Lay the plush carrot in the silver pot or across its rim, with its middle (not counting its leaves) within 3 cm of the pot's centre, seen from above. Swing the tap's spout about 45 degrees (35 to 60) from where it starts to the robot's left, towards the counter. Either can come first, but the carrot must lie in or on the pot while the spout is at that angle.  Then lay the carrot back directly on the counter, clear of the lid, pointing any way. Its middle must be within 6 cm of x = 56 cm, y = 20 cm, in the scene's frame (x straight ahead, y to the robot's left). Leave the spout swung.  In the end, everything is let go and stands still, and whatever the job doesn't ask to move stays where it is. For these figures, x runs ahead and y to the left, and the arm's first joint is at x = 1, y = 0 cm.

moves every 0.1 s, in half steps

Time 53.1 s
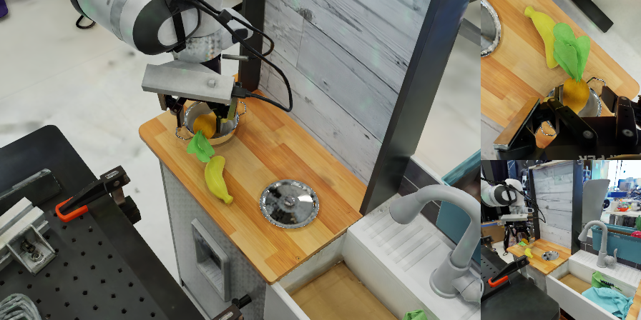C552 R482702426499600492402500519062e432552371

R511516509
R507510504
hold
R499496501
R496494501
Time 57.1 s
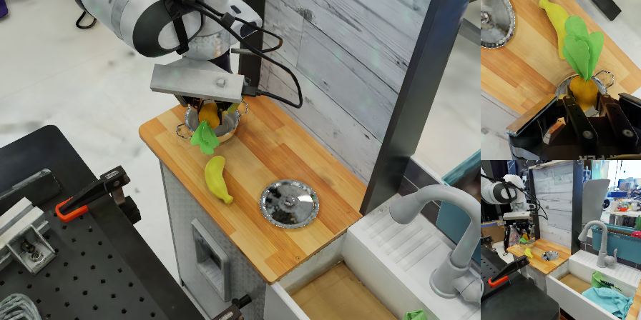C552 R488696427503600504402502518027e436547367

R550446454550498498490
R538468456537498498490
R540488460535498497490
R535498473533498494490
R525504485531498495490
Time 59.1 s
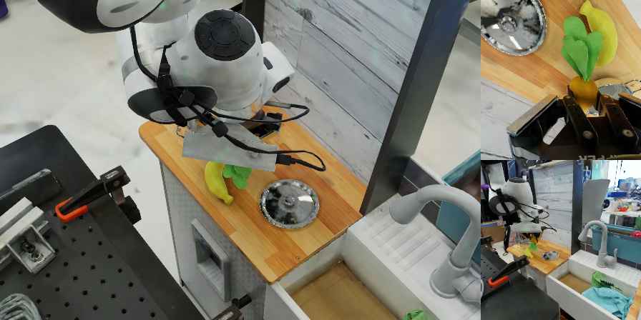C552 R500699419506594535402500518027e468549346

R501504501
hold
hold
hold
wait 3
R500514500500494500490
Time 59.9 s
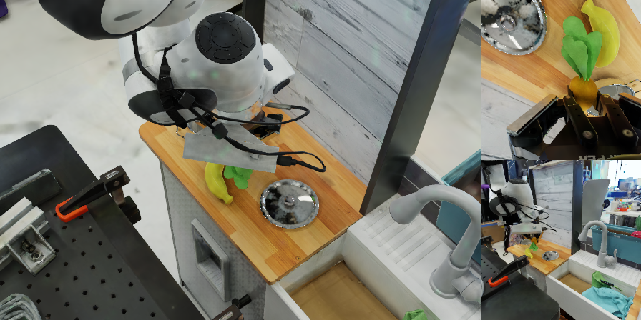C552 R501700419506593535402500517027e468551346

R500526503500490500490
R500536503500486500490
R501538504500488500490
R501536504500492503490
R500532506
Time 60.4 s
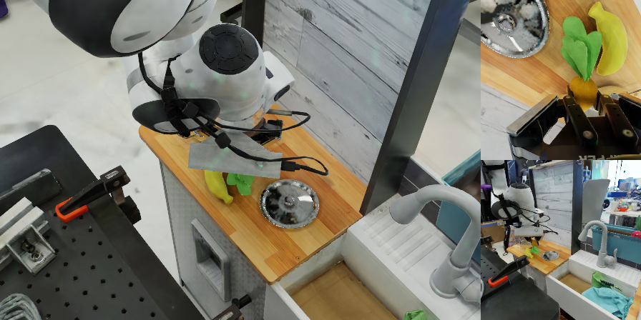C552 R501705419505594535401501513027e470554346

R501528507
R500526506
R500526506
R498526504
R498520504
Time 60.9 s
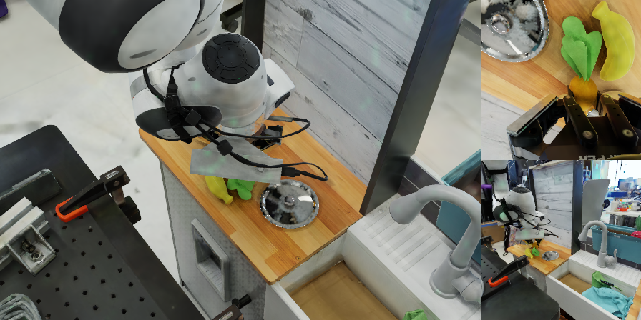C552 R501708419504594535401500512027e470558346

R500514503
R500508503
R500506503
R499504501
R499504501
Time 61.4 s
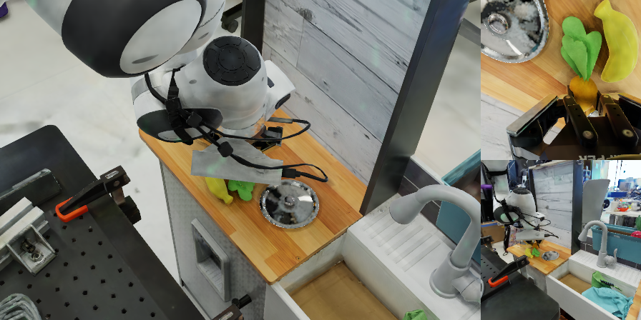C552 R501709420504593535401500512027e471559346

R497506500
R499504499
hold
hold
hold
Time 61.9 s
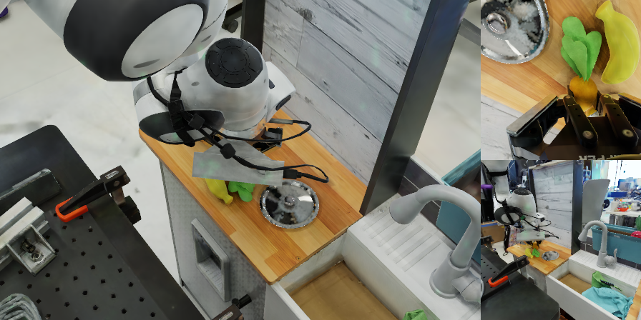C552 R501710419503594535401500511027e471559346

hold
hold
hold
R500500500500500500519
R500500500500500500519
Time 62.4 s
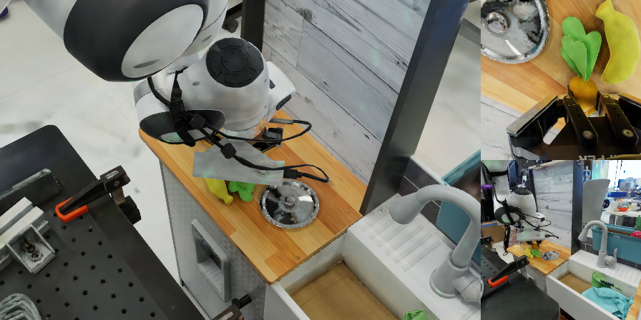C552 R501710420503594535401499510030e471559346

R500500500500500500519
R500500500500500500512
hold
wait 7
R499474499
R500446500
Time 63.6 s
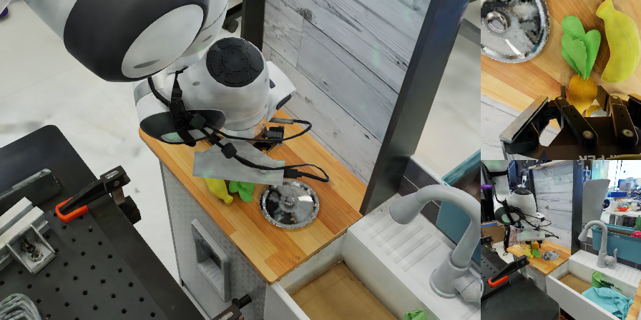C552 R501709420503593535401499511045e471558346

R499404490500500500515
R495364480500500500515
R487352468499500501513
R479354460
R474392461
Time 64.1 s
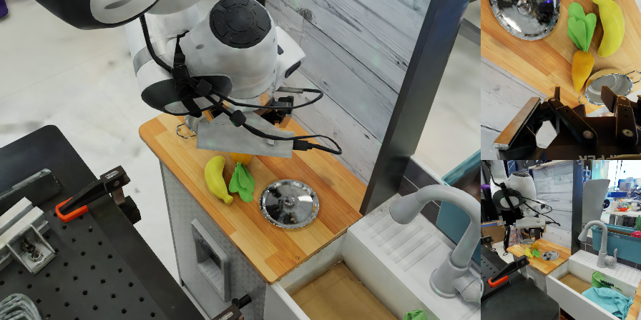C552 R504693420504593537401500511061e468545343

R473432465
R474466472
R478484479
R482490487
R489488491
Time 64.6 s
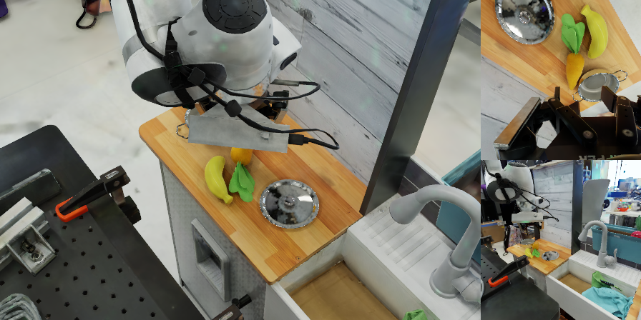C552 R501686416503594535401499511061e465538340

R496486498
R500488500
R503492500
hold
hold
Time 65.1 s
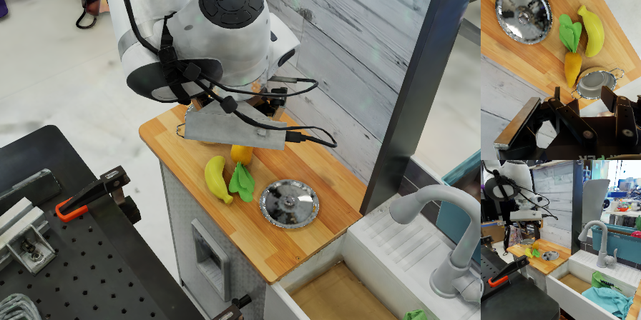C552 R500684416503593535401499512061e465536339

R501504501
R501504501
R503504503
R503504503
R503504503
R503504503
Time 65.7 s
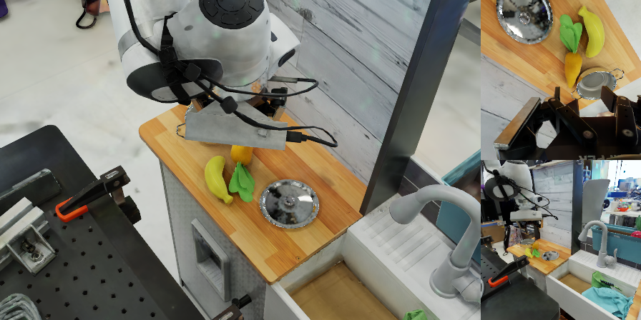C552 R500684416503593535401499511061e465536339

R503504503
R503504503
R503504503
R503504503
R503504503
R503504503
R503504503
R503504503
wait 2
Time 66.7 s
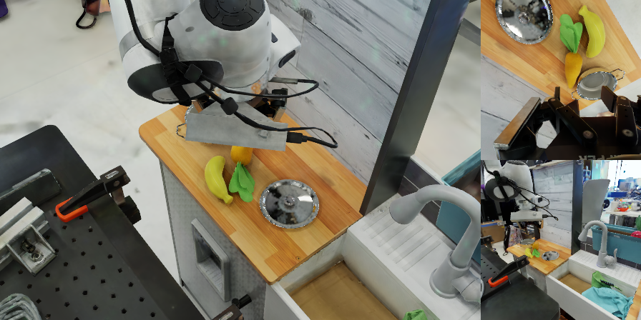C552 R500685416503593535401499511061e465536339

hold
hold
hold
hold
hold
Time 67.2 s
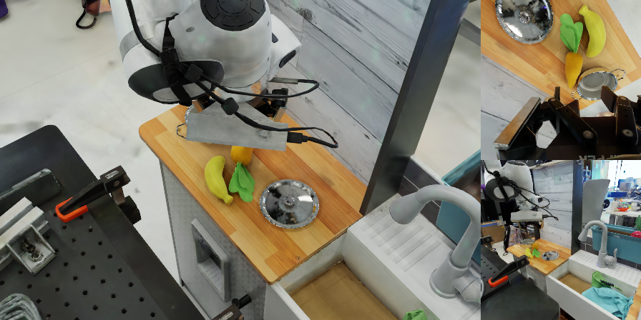C552 R500685416503593535401499511061e465536340

hold
hold
hold
hold
hold
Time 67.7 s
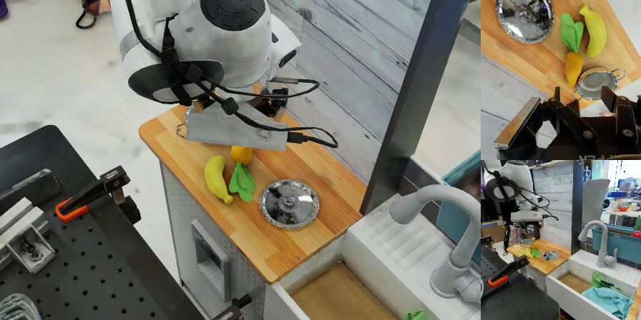C552 R501685416503593536401499511061e465536340

hold
hold
hold
hold
hold
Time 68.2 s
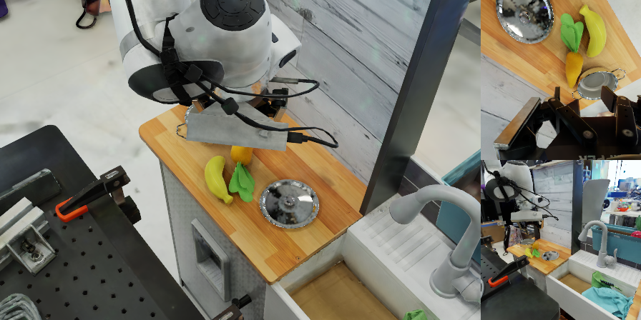C552 R501685416503593536401499511061e465536340

done
